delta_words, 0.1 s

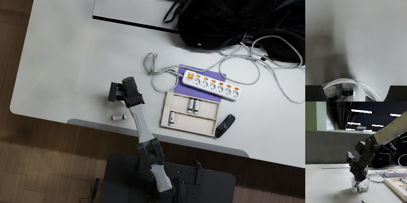R -140 1468 158, -46 84 28, 21 -20 96, 32. Camera 1508, -1 100 7, 100 1 0

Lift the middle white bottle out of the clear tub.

R left 2 down 15 near 8 tipnear 2 ccw 1 close 1
